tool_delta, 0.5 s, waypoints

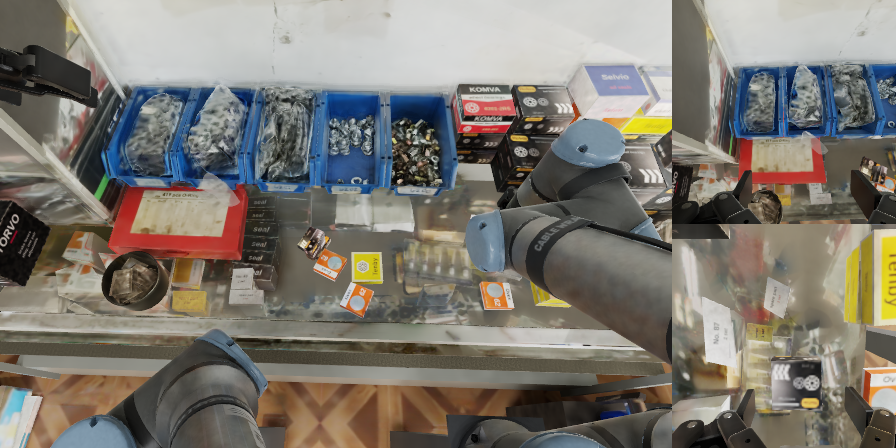R 334 691 326, 0 100 -1, -3 -1 -100, 81. L -321 302 329, 4 87 48, 100 -1 -7, 88. Camera 734, -1 88 48, 100 1 0

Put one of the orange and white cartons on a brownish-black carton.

R500499477500500500506
